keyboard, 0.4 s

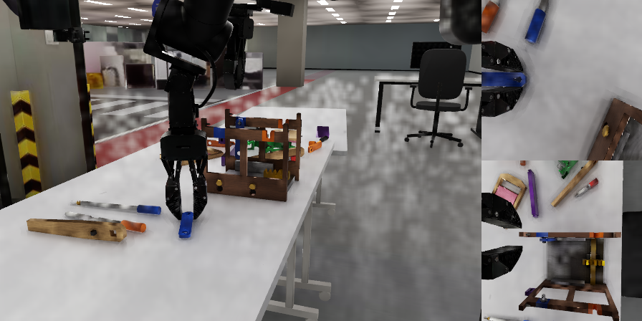R -18 80 1004, -9 100 3, -32 0 -95, 26. L -103 301 719, 1 100 -1, 100 -1 7, 21. Camera 318, 0 27 96, 100 0 0

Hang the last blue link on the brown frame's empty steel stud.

L> r41 w2 x21
